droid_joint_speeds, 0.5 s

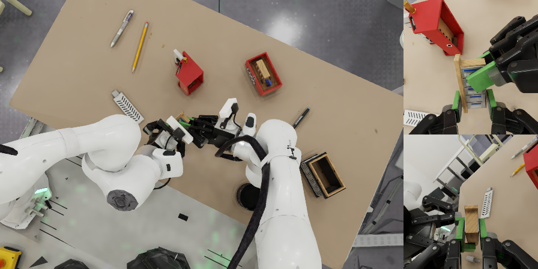R joints 7 8 13 -139 98 108 -102, 406 -15 123, -8 98 -17, 75 -6 -65, 19. L joints -7 -5 -48 -139 59 146 -82, 378 7 100, 64 1 -77, -26 -94 -23, 35. Camera 275 -137 1181, 11 6 -99, 43 -90 0

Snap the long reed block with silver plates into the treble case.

[0.00, 0.00, 0.00, 0.00, 0.00, 0.00, 0.00, 1.00, -0.02, -0.05, 0.01, -0.02, -0.06, 0.01, 0.05, 0.43]
